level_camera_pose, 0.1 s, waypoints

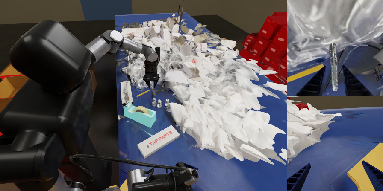R 244 670 177, 94 27 21, 21 0 -98, 103. L 71 758 870, 7 100 -5, 97 -6 25, 35. Camera 778, 0 70 72, 100 -1 0
R561667294594527521521500402103 L518689467507600495597494525035

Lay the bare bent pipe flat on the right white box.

L518690467507600495597494525000
